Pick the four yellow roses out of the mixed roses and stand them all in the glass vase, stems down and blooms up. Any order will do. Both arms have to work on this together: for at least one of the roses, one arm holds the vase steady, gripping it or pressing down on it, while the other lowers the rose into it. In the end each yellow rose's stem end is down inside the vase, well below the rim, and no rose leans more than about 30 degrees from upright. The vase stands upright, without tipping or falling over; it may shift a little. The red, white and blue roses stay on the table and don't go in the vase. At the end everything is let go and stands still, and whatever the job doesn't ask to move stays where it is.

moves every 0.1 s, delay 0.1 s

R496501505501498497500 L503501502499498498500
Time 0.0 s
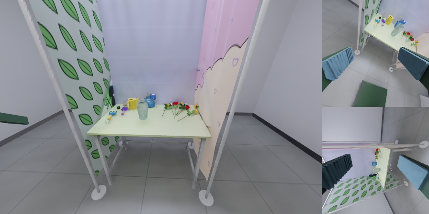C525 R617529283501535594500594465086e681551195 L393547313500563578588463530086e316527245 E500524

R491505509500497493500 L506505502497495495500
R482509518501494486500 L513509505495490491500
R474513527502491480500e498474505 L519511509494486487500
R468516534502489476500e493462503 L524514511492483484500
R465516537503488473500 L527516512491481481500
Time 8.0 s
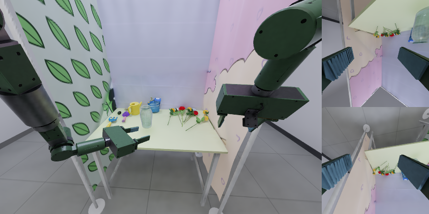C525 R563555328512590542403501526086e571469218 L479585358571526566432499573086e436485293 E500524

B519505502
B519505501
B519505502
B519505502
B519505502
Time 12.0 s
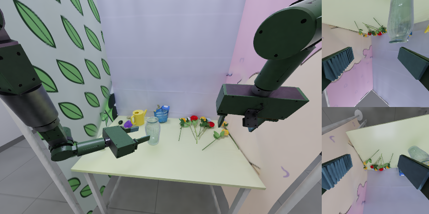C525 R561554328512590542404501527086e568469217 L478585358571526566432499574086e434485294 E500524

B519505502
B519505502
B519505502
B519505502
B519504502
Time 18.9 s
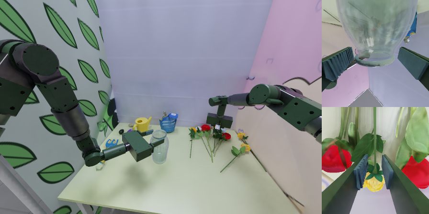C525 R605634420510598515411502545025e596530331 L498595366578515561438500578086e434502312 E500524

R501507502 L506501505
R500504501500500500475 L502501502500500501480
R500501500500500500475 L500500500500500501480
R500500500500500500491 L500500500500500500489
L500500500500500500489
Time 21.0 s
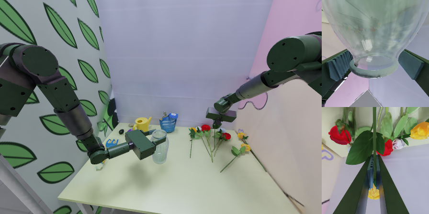C525 R595607417511582557404495527004e580496310 L500595368577515562438500578077e433503313 E500524

R459451484517479502497
R459451484517480501497
R459452484517480501497
R459453483517479502497
R459453483517479502497
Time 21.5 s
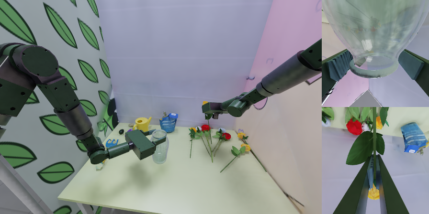C525 R572581408481559578402491484004e577481291 L500596368577515562438500578077e433503313 E500524

R459453483517479502497
R459452484517479502497e528488483
R460453483516480502497e531490487
R458457482514480503497
R457462481513479504497
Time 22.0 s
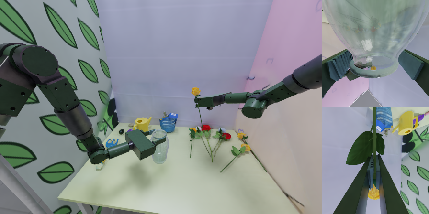C525 R548556399447533578417499444004e588474282 L500596368577515562438500578077e433503313 E500524

R453470479509479506497
R449477477505479507497
R446483476502479507497
R445488475500478507497
R444489474500478507497
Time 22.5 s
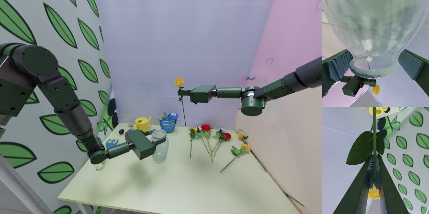C525 R520542386417516553446500416004e599477286 L500596368577515562438500578077e433503313 E500524

R444489475500478507497e487515525
R450491478500480507497e481515524
R455493479500483506497
R469495486499488504497
R481498491500492502497
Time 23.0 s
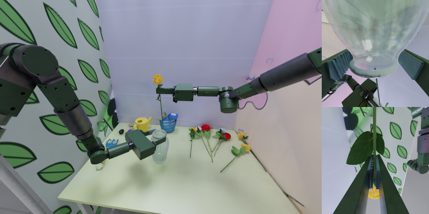C525 R494537374402505520480494402004e595484298 L500596368577515562438500578077e433503313 E500524

R491499496500497501497
hold
hold
hold
R500504499
R500506499500500499497
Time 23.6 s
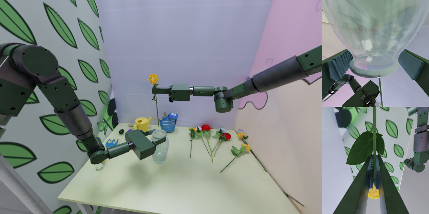C525 R490536373401503515485494401004e593486301 L500596368577515562438500578077e433503313 E500524

R501514499500499498497
R502522499
R502530499
R503536498
R504542498
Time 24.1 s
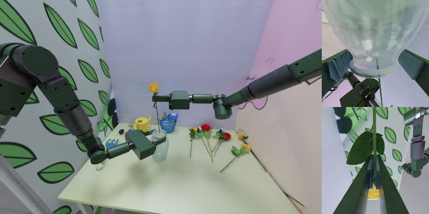C525 R491548372401505514486495401004e593490305 L500596368577515562438500578077e433503313 E500524

R504545498e493520519
R504547498e491521520
R504547497
R504544497
R503540498
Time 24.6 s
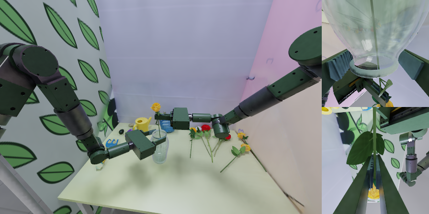C525 R493571370401505514486495401004e591502316 L500596368577515562438500578077e433503313 E500524

R502530499
R502522499
R501514499
R501509500e495504503
R501504500499500500531e495501500
